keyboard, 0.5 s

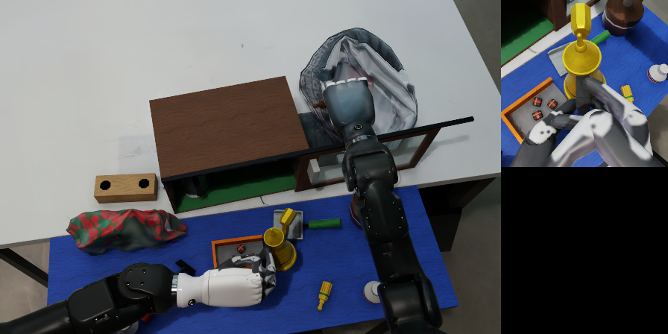R 157 753 541, -50 74 46, -22 -61 76, 17, tips -74 91 151, -80 132 160, -83 101 130, -110 121 131, -97 103 84. L 26 803 235, 47 72 51, 82 -13 -56, 12, tips 65 102 153, 68 139 158, 74 111 130, 101 133 132, 88 112 84. Camera 957, 0 89 46, 100 0 0

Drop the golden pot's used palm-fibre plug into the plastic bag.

R> d52 f36 w24 k16 e6 l6 x17 L> x12
